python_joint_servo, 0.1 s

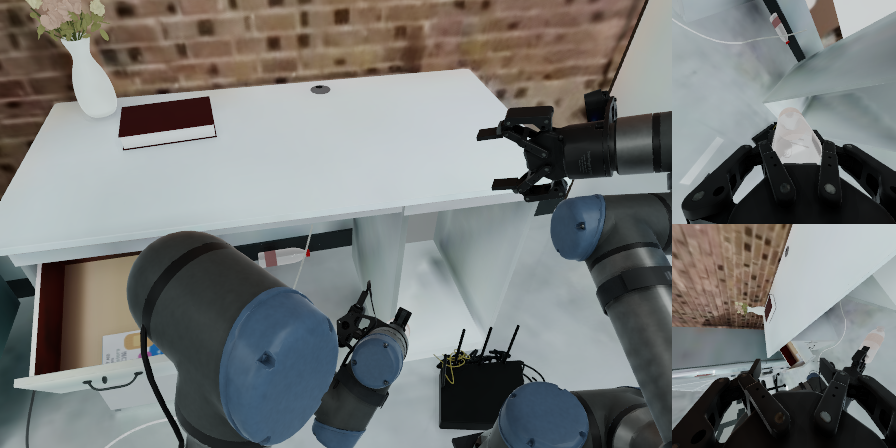R joints -97 -43 -123 -53 141 49, 269 -263 202, 57 71 -40, -15 -39 -91, 88. L joints -143 -111 -137 18 107 -94, 284 -161 -241, 61 -32 -73, 50 -56 66, 60. Camera -272 73 603, 73 -14 -66, -19 -98 0
right.servo_j([-1.698, -0.750, -2.155, -0.926, 2.462, 0.857])
right.gripper.move(0.088)
left.servo_j([-2.488, -1.932, -2.391, 0.320, 1.861, -1.645])
left.gripper.move(0.060)

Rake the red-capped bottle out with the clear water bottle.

left.servo_j([-2.481, -1.948, -2.374, 0.314, 1.867, -1.644])
left.gripper.move(0.021)
